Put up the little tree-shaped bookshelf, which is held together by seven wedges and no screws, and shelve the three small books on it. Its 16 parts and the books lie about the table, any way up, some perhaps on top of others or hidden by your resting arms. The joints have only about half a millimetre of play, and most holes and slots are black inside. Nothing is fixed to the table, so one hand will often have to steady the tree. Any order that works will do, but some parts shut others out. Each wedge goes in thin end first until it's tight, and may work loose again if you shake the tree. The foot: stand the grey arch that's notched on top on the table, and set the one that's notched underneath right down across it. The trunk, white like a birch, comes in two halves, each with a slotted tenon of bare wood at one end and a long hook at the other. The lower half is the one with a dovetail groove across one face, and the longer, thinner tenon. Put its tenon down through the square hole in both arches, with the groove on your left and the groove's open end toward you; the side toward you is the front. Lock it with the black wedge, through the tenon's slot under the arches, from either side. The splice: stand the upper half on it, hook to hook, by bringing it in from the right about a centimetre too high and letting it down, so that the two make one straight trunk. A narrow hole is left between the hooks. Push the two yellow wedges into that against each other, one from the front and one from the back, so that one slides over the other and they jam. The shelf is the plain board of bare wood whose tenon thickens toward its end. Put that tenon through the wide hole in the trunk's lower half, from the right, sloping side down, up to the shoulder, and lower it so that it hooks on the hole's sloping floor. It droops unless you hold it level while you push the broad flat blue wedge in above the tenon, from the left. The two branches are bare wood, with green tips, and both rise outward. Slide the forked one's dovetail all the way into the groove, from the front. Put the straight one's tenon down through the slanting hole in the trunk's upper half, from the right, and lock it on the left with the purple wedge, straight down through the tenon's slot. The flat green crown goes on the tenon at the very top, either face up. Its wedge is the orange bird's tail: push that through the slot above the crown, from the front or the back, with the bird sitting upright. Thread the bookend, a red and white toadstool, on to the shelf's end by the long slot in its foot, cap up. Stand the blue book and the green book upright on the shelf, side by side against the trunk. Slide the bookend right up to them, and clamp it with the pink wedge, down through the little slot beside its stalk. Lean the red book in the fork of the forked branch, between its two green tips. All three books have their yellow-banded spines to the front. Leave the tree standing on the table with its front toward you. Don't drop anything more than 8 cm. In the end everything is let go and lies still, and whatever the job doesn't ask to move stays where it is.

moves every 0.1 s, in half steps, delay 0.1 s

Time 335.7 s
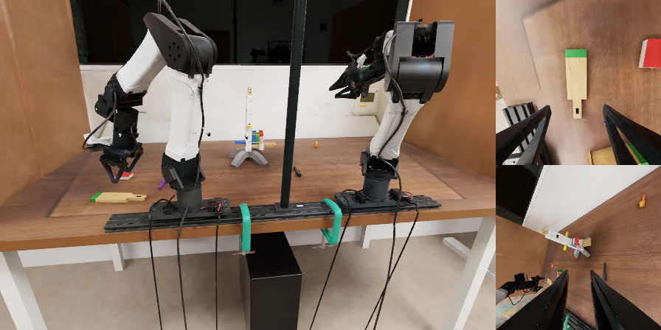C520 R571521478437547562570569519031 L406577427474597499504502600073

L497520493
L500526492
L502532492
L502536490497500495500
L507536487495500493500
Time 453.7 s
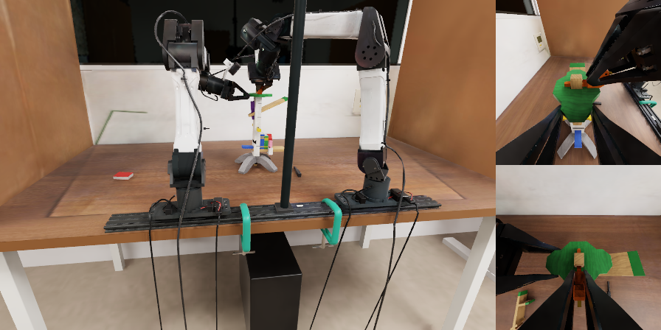C520 R510521492486570570598502518014 L503525495594530517518498402039

R509502494 L511500498504504499490
R509500494 L510500500506504499490
R507500495 L509500498
R507500495 L509500498
R507500495 L509500498
R507500495 L509500498
R507500495 L509500498
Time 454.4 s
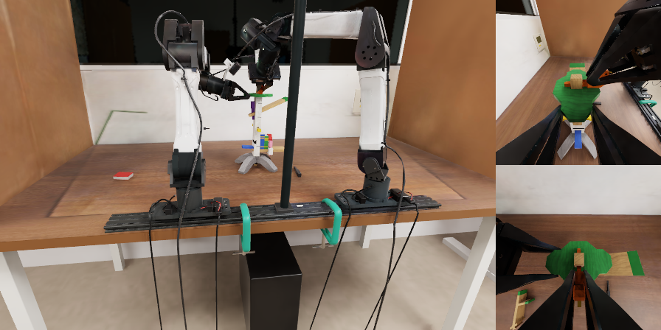C520 R511521492487570570598501517014 L503525495594530516518499402039

R507500497 L507500497
R505500497 L504500499
R503500496
hold
R504500499
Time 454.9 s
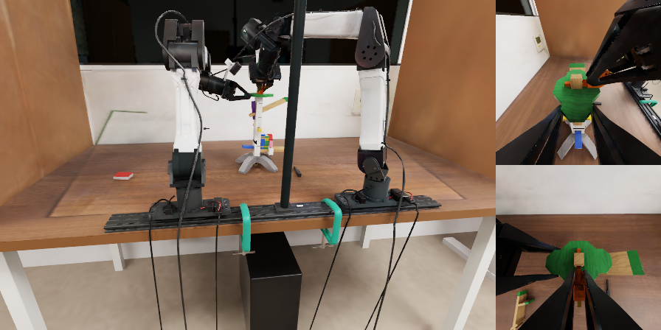C520 R511521492488570570599502516013 L504525495594530516517500401039

R504500499
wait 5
R495500493500498498500 L492506500498498500490
R489500486501498496500 L483510505498496502490
R490498488501498496528 L485510505498496502532
R489498492500498498527 L484508507497496504532
R484494497500498502514 L484512507495494505518
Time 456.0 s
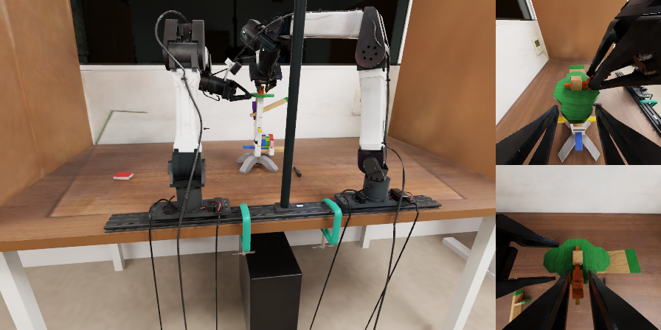C520 R512522490491571570599498515033 L505525494595527515515502401061

R482496497 L482518511492492509500
R478494498501496504500 L482522511490490510500
R478492500501496506500 L482522511490490510500
R480494500501496506500 L484522509490492510500
R485494501 L484522507490492510500
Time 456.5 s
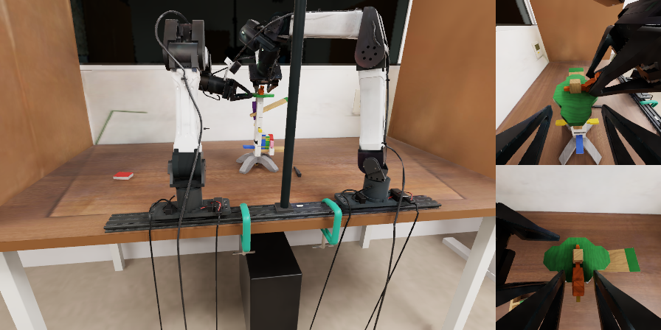C520 R512522490491571570599497515040 L505524494595526515514503401070

R495472483501498506500 L469510504493494507500
R505450466503498507500 L454496497493496503500
R509452465503498507500 L457486502
R516446458503502507500 L452482507526502505500
R528436450503504507500 L446484504533504508500
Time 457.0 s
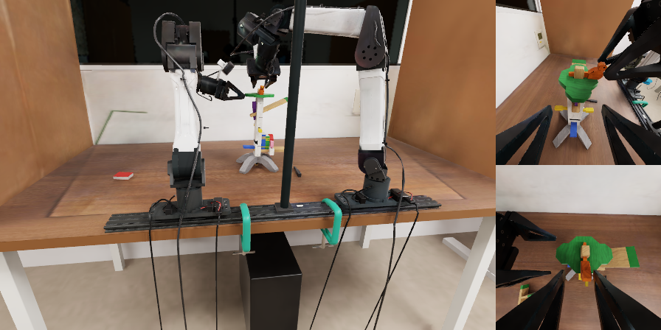C520 R510518486489571570598498518040 L497525493594530516519492402070

R539458444507504507495 L442506495543504510500
R551490445509506508495 L447528488549504512500
R558518452508506502495 L461534478542506512500
R556540466506506499500 L479548471527506507500
R554554474506506499500 L489554471518506503500
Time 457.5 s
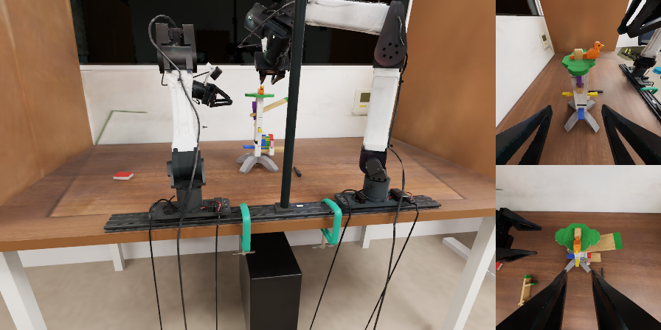C520 R516514475486569571598501518034 L487530491593531521520507402070

R560562475504506499500 L493566472508504502500
R551546479504504499500 L494550478506504501500
R550548483504504499500 L498552481502502498500
R550560483504504499500 L503562484498502498500
R555572480505504497500 L505574483493502495500
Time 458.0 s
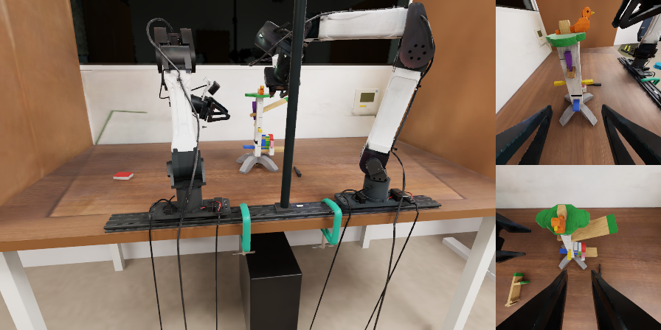C520 R523525470487567573599501517034 L485542487593531520519508402070

R557576480505504497500 L509580487491502494500
R556578482505504497500 L513584494491502494500
R556576484505504495500 L517580497491502494500
R554578486505504495500 L525576507491502494500
R554580486505504495500 L532572514491502494500
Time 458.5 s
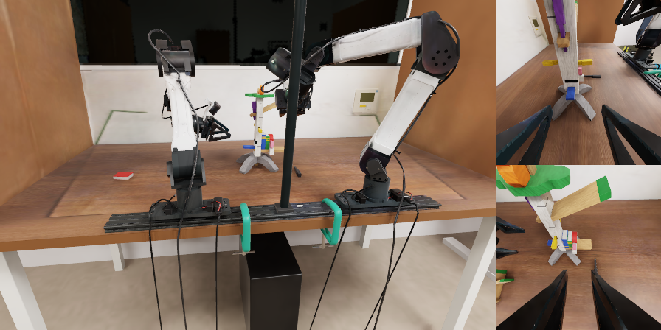C520 R532540467487565575599501515034 L486560486593531519519504402070

R554578486505502495500 L537568517489502494500
R552580486503502494500 L554552517487502491500
R552582486503502494500 L570536518490502490500
R552584486503502494500 L580522516488502489500
R552586486503502493500 L559510501480502488500
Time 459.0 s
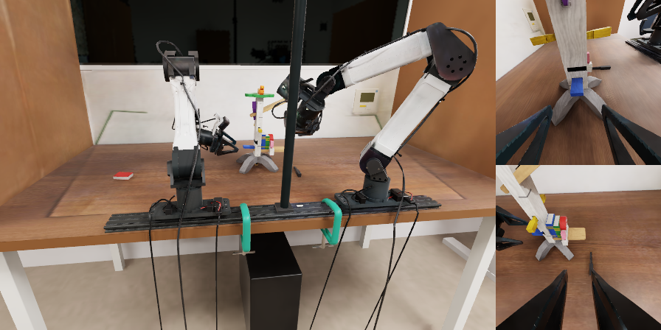C520 R539556465488563576599502515034 L494573493593531519516511402070

R552588486505502493500 L533500490476500489500
R547576489503502493500 L514498491483500491500
R541572490503502493500 L512498490489500492500
R534566492503502493500 L512498490493502493500
R532556492502500490500 L512498490495502493500
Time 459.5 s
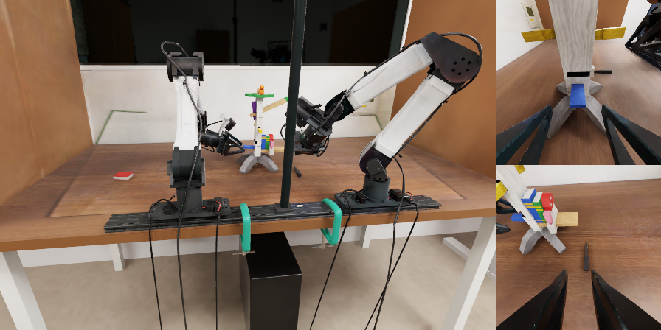C520 R544570463487561578599503514034 L498574493594531518518503402070

R530554492500500488500 L511498494499502494500
R524548494502500492500 L509500496
R525542495500500490500 L505500497
R528540493500500488500
R524536494500500490500
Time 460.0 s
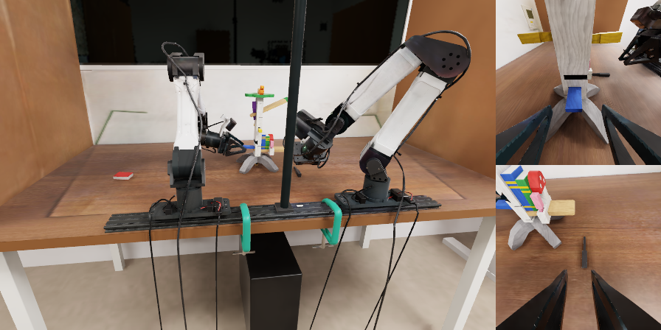C520 R545577463488561578599503513034 L499573492595528517517501401070

R525538495500500490500
R525536495500500492500
R525534495500500492500
R527534495498500489500
R529534496498502489500
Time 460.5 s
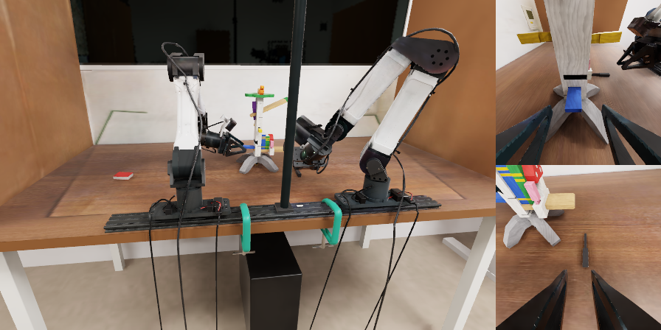C520 R545582463487560579599503514034 L499573492595528517517501401070

R527530495498502491500
R527524495498502491500
R525518495499502494500
R525516495499502494500
R527516495499502494500
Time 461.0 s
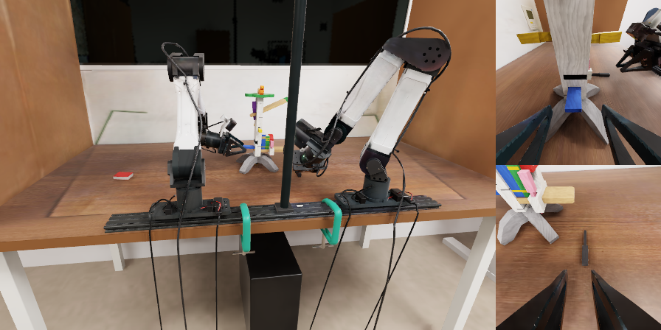C520 R545584463488561578599502514034 L499574492595528517517501401070

R527514495499502494500
R519508498
R508502500
R506498501
R504498503
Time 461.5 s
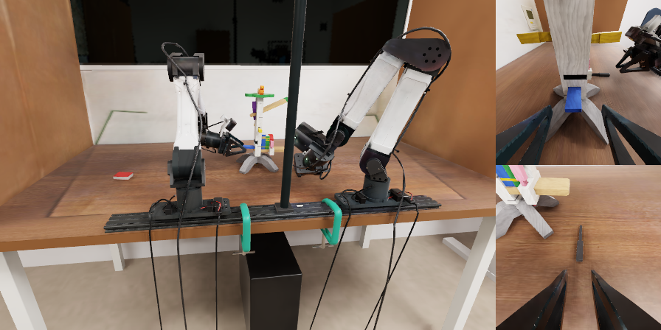C520 R548586461490562578599499514034 L499574492595528517517501401070

R502498502
hold
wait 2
R497510516498506500500 L519506508
R493518527496508499500 L534512515499500504500
R493522525495508495500 L535512509489500502500
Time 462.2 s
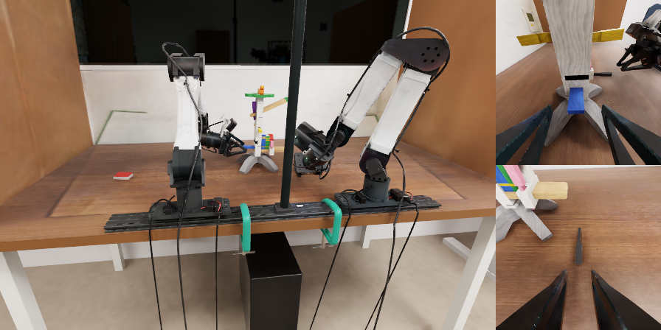C520 R549587463492561579599499511034 L501574494595527517516506402070

R483514525 L530514504483498503500
R475510526 L522516504487496502500
R477510522 L522516502489496502500
R481510515496494501500 L516514501487496502500
R479508514495494503500 L512512500487496502500
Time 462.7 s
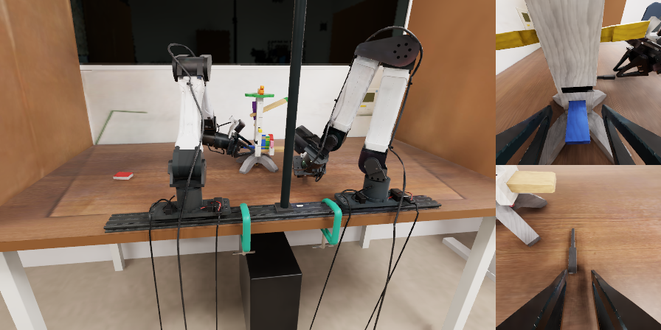C520 R550590468497562579600497507034 L508575495595527516515506401070

R479510514495494503500 L510512502489496502500
R481514513496494501500 L512512502491496502500
R482512511496494501500 L509512504493496503500
R482510509496496501500 L509512504491496502500
R482510511 L507510503493496503500
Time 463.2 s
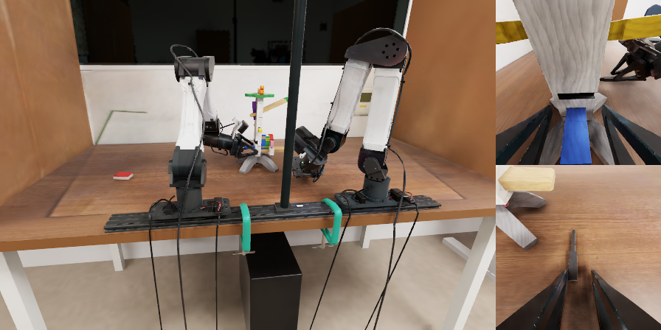C520 R549592470496562578600497507034 L511576495595527516515504401070

R480506508 L506510503493496503500
R480502506497496504500 L502508502493496503500
R481502504497496504500 L498508502493496503500
R481502504497496504500 L498506502495498503500
R481502504497496504500 L497506504
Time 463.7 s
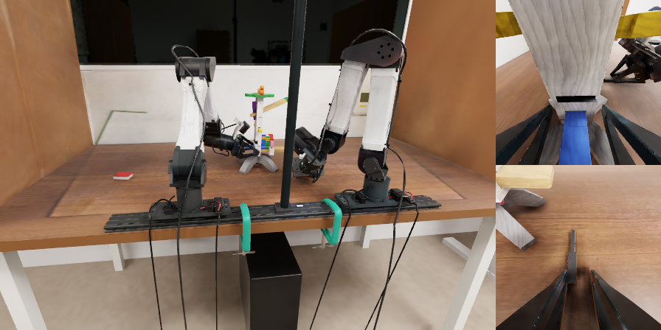C520 R549593471496562579600497507034 L512577495595528516516502401070

R481502504497496504500 L497506504
R483502503 L497504504
R490502500 L499500506
R494502499 L499498504
L499496506
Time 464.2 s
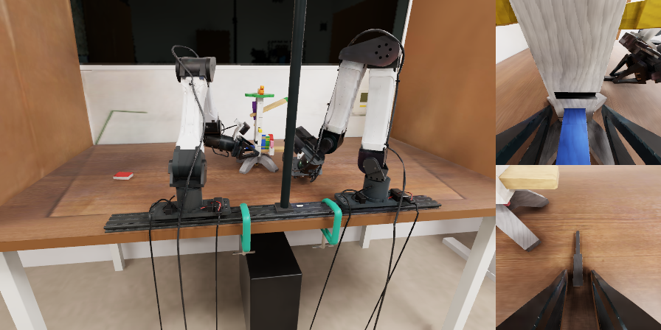C520 R547593471495562578600498508034 L512578495594529516517500401070

L499496504
L499496506
L499496504
L499498504
hold
